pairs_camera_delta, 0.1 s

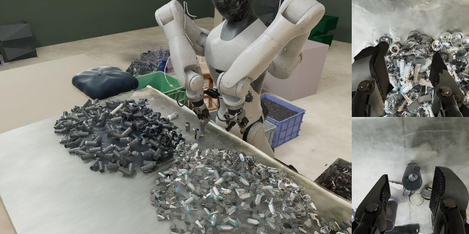R 136 14 1382, 28 71 65, 58 41 -71, 46. L 256 52 1170, 21 68 70, 80 29 -53, 42. Camera 761, 0 -87 -49

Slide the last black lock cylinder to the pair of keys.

R: position x=-12 y=-37 z=-33 rotation rx=-0.5 ry=+0.0 rz=-0.1 grip=+1 | L: position x=+0 y=+0 z=+0 rotation rx=+0.0 ry=-0.1 rz=+0.0 grip=+1
